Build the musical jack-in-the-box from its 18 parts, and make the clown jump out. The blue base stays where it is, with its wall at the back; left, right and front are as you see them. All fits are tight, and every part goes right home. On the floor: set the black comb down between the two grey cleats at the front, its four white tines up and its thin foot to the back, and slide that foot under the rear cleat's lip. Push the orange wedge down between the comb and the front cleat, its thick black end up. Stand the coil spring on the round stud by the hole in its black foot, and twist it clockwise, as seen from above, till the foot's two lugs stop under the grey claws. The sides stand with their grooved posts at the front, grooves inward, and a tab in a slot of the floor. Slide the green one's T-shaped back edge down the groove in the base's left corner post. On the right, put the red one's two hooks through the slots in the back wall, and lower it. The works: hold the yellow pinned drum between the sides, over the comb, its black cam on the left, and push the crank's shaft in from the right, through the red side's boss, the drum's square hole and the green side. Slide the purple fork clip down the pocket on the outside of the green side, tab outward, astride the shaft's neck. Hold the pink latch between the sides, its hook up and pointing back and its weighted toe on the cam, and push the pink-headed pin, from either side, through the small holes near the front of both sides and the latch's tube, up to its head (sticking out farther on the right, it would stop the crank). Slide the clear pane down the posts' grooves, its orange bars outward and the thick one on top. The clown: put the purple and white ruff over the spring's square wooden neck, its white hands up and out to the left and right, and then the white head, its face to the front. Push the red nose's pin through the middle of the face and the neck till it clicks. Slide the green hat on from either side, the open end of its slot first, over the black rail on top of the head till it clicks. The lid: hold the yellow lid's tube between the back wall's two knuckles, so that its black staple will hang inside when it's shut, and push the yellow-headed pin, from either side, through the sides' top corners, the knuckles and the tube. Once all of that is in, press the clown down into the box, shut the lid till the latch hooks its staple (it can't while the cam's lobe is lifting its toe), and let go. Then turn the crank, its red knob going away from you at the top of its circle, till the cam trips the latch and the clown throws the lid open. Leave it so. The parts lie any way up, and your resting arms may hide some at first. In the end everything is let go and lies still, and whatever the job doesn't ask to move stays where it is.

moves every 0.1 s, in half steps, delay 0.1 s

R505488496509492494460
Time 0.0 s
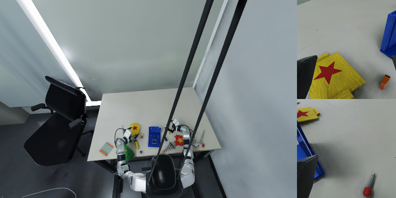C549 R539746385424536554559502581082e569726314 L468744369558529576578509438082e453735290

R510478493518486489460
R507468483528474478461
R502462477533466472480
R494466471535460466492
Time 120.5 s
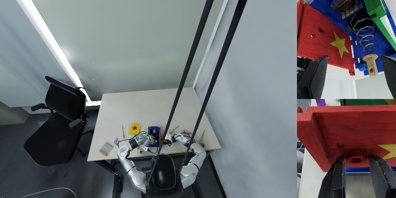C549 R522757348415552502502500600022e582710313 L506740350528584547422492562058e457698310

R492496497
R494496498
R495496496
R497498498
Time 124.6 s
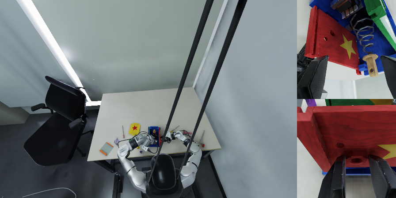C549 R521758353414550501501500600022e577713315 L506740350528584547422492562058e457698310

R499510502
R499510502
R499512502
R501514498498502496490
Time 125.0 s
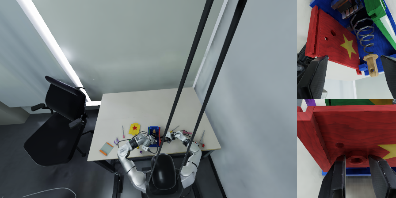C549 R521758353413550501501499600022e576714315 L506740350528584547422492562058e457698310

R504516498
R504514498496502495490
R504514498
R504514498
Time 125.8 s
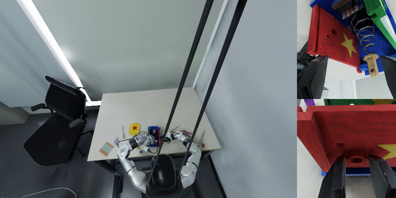C549 R521759354414550502502500600022e576714315 L506740350528584547422492562058e457698310

R502508497
R502506497
R501506498
R501506498
R501504498
R501504498
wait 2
R501504498
R501506498
R503506500
R503508500499498502490
R504508498
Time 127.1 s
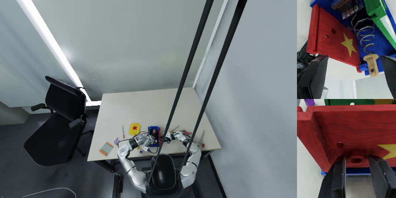C549 R521759354414550502501499600022e576714315 L506740350528584547422492562058e457698310

R504508498498500499490
R502506497
R502506497
R502506497
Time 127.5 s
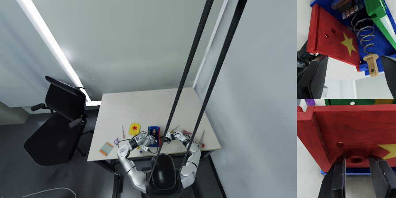C549 R521760354413550501501499600022e575715316 L506740350528584547422492562058e457698310

R502506497
R502506497
R502506497
R502506497
R502506497
R502506497
R502506497
R502506497
R502506497
R502506497
R501504498500500500514 L489502495489494505480
R501500498500500500511 L477504488481488509480
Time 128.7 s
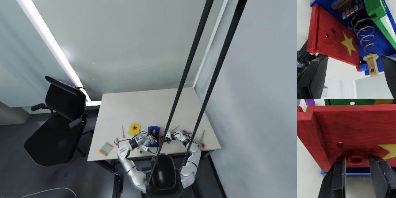C549 R521760354414551502502500600023e576715315 L506740350528584547422491562054e457698310

R506490499500498503507 L462510477465478514489
R505470504505496506500 L456514468455472517500
R516462505505496506500 L456514468449468515500
R522456504507496507500 L459514465446466513500
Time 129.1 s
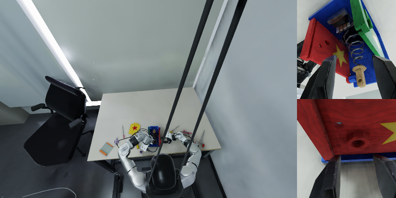C549 R525763353416554502504502600032e577715315 L500740347515593534415495553039e459693311

R526462504514494501500 L462512470447464511500
R531470508521492491500 L464510474450462511500
R552480510534488473500 L463508486455456511500
R572486510543486462500 L459504495461452513500
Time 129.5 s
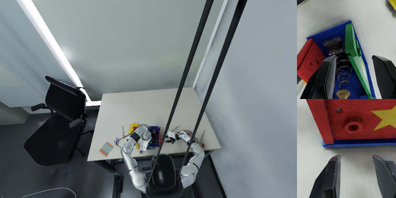C549 R533760354419559505503496600032e581711313 L493741342503600508406500535039e465689313

R579488510545482456500 L450502508469446515500
R578490512545478456500 L441500516480444518500
R575490512543476455500 L434508519487442518500
R578488515543476455500 L432516515490442520500
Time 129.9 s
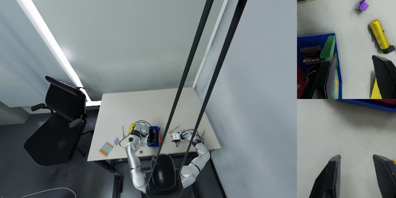C549 R549760356439577516491472596032e586704309 L485742343493599489400494506039e472690315

R581484517541476453500 L437540509492440521500
R583484516538474451500 L445556504492440524500
R589484513536472450500 L457564501494452522500
R591484511534470450500 L468562504496462519500
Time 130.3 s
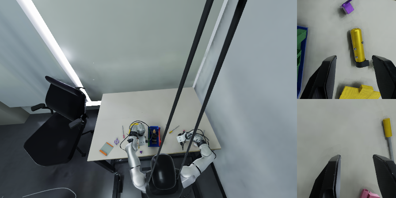C549 R566759359461587530469457585032e589699305 L476750343487597479405482474039e471697317

R601484504529468447500 L481536506501478513500
R607484499523468445500 L485512507501488508500
R614488486514466443500 L489500505503496507500
R618492477505466442500 L490498503
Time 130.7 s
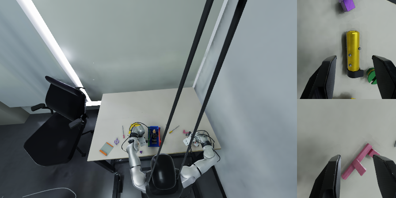C549 R585758359484590541442458570032e591696302 L474756344485596476410476463039e472702317

R623494463495468442500 L494498501
R625494455490472443500 L489500502
R605494458486478451500 L492500501
R585494465487482461500 L496498502
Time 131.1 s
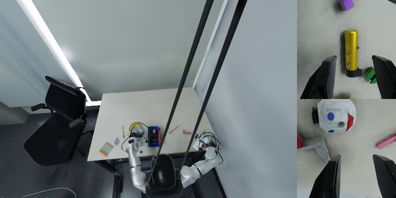C549 R606758354508592539420483557032e592694300 L473756344484596476411475462039e472702317

R547496480491488479500
R524496488495494489500
R506496495
R501496496
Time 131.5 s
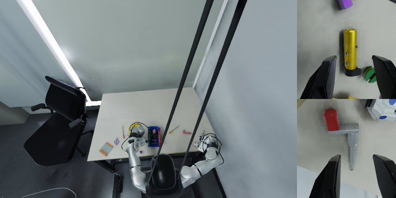C549 R614757350517591537415496552032e592694299 L473756344483596476411475462039e472701317

R500496497
R500496497
hold
hold
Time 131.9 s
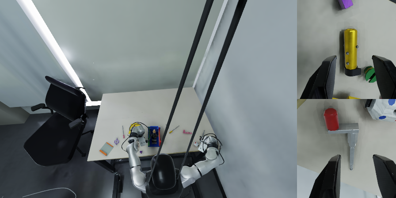C549 R614757350517592536414496551032e592694299 L473756344483596477411475462039e472701317

hold
hold
hold
R504518508500500500494 L496518495505500486493
R507536515500500500494 L494536491510498473493
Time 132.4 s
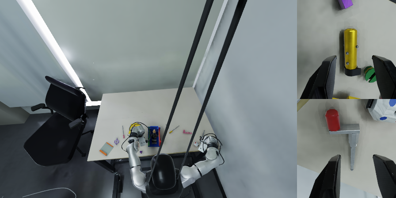C549 R614757350518592536414496551031e592694300 L473757344485596477411477461037e471701317

R514550518 L492550484513500465500
R517550517501500498500 L496554482514502463500
R522540514 L499544484508504476500
R523530509 L504532488501504488500e485520494
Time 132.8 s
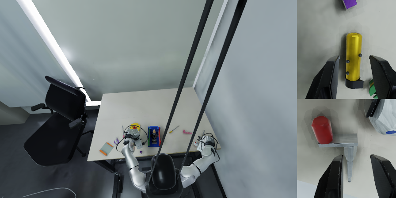C549 R614766354516592536414495550027e589700305 L471764342503599486409497458033e465700315

R516524505 L509524494e494520498
R512522501 L508520499
R511512498 L504518501
R514504495 L506518499
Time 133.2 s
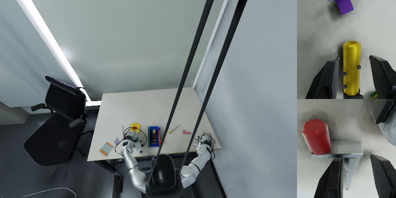C549 R615770356516591537414495551027e586706309 L471768341506599485409500459033e463702314

R509502491 L506512499
R507502493 L506506499
R506504492497498498474 L506504499500502500475
R507502493497500498474 L507504497500502500475
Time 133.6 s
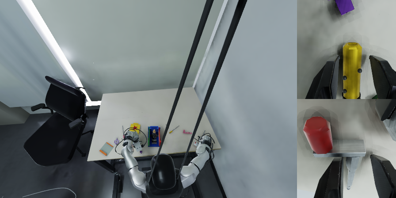C549 R616770356517591537414495551021e585707310 L471770341506599486409500459026e463703314

R504502495497500498486 L507504497498502499487
R502502497497500498486 L507502497498500499488
R501502498498500499486 L506502499500500497488
L506502499
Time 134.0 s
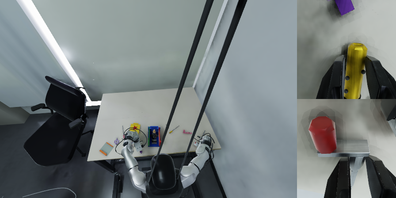C549 R616770356517591537414495551015e585707310 L471770341505599486408499460020e463703314

R498494499 L506494499
R498486499 L501486498
R499472502 L501474498
R495462506 L499462502
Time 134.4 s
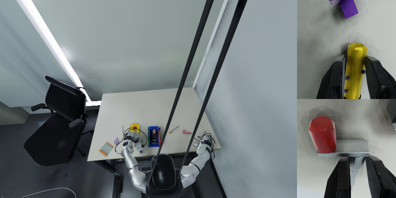C549 R617769354518592535414497551015e586706309 L472769340507599486408501460020e463702314

R496450505 L499448502
R495444504 L500440500
R493462507 L501458498
R495482504 L501482498
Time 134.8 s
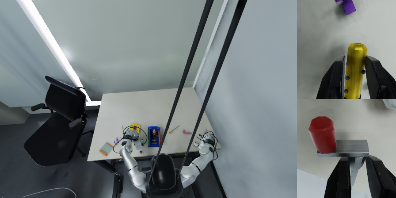C549 R617761355518592536414497551015e587700308 L472760341507599486409501459020e462697313

R496496502 L498496499
R495496506 L497496500
R497494508 L499496502
R497494508 L499496502
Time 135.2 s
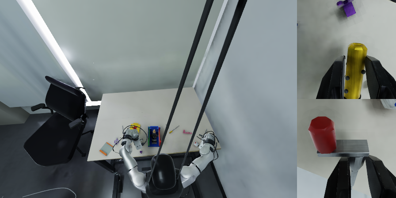C549 R617760354518592534414498551015e588699307 L472759341507599486409501460020e461696313

R497494508 L499496502
R495498506 L499498502
R498498503
hold
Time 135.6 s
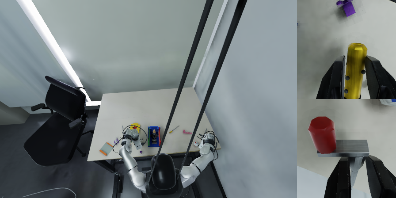C549 R617759355518592536414497551015e588699307 L472759341507599486409501459020e461696313

hold
hold
hold
R497494510507488497490 L510486517505494496490
R494488522512476494490 L523472534512490494490
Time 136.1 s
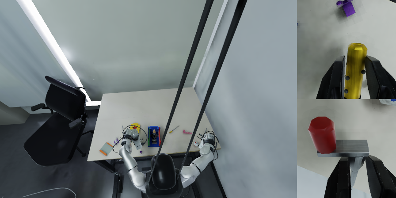C549 R617759355518591536414497550015e588698307 L472759341507599486409501459020e462696313

R479482536517458490490 L546450556519480484490
R465482544518446489490 L564436569524476478490
R447484546517438490490 L575426570524472470490
R434488543516434492490 L579420568525470466490
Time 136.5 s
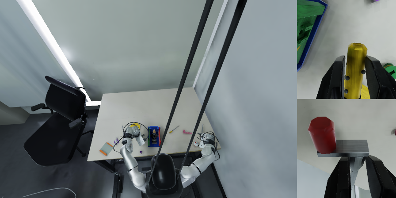C549 R613756362511586550404496528015e589696305 L479751350515599498414512450020e463693313

R423492535513434492490 L584416558521470461490
R416496530511432495490 L588416552516472457490
R408498525507432497490 L595414542512474452490
R405502518505432496490 L596412538511474451490
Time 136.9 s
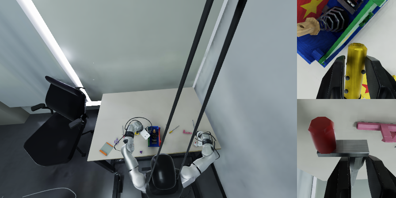C549 R599754368491581557401497489015e589695305 L492737360534593514429535439020e465689313

R400504509503432500490 L596410531509470447490
R399508503500430500490 L598412525507470443490
R400510494497430500490 L594420517505468442490e491484489
R405510488496430499490 L589428513504466444490e488488489
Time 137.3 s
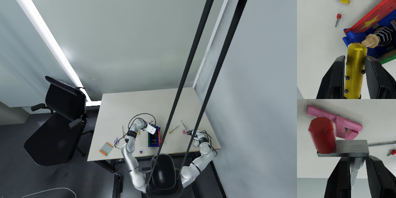C549 R583755370468580550413497451015e587696308 L508723366556578527454557431020e466685312

R414510479494434498490 L579446508505462449490
R417512474491434499490 L569464503505458456490
R428512470488434496490 L542496496507452466490
R436514466486434495490 L521524491510446475490
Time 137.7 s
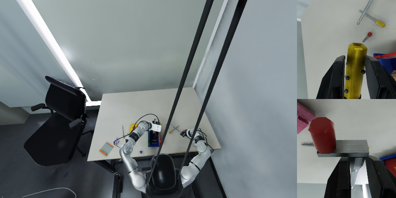C549 R567757366451582530440493421015e583697312 L520715368566560546490567427020e464682309

R448512462483436493490 L490552480519446491490
R458512459481436491490e456504533 L467574471522448506490
R468508459481438489490e451504534 L453574463533456519490
R478506459479440488490 L450572456537462527490
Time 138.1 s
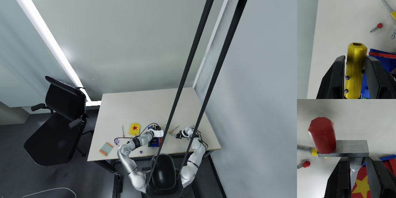C549 R557760359448585500475485404015e577700317 L517724365549550571515576437020e462682308

R493508463479452488490 L467566456544474532490
R498504472484462488490 L491560459548484532490e545560547
R507502483491478491490 L514548473541486522490e558576550
R506500492496490495490 L531538485530482510490
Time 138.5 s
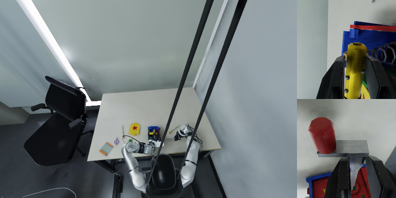C549 R554761353455586477502475403015e570702321 L512738357528539588507591458020e467688313

R505500496 L523508502521486498490
L508494506512492497490
L501488506507498497490
L506494499
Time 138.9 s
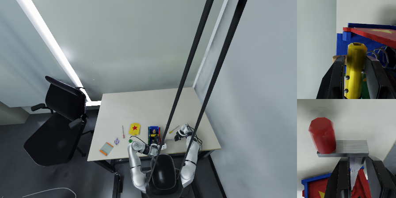C549 R554761353456586475504474403015e570702321 L515741356520530593507595468020e474697317

L506494499
L508494499
L507496497
L506498499
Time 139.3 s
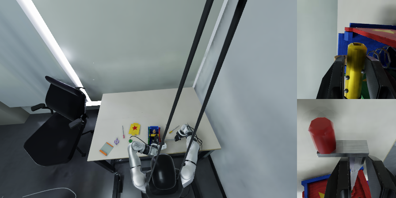C549 R554761353457587475504474404015e570702321 L515741357520529594507595469020e474697317

L504500498
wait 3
L503504500
L503508500
L503512500
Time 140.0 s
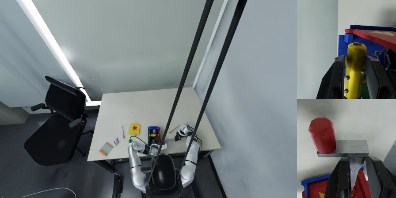C549 R554761353457587475504474404015e570702321 L516741356521529593508595469020e474697317

L502510501
L500512500
L499512502
L497512500
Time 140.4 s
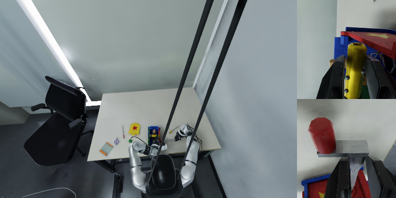C549 R554761353457587475504474404015e570702321 L516743356521529593508595469020e475699318

L497512500
L497514500
L498516499
L500528497
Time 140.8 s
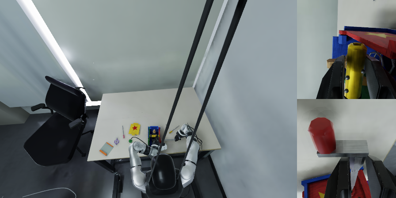C549 R554761353457587475504474404015e570702321 L516744356521527594508595471020e476701318

L500542493
L500546493
L501540496e500544497
L500526497e497534498
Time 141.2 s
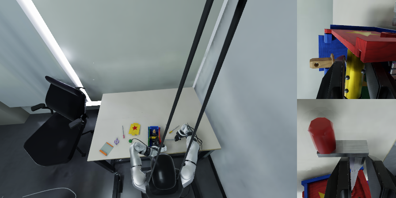C549 R554761353457587475504474404015e570702321 L516751355521529594508595469020e476705318

L501520498
L502516501
L501520498
L500518497
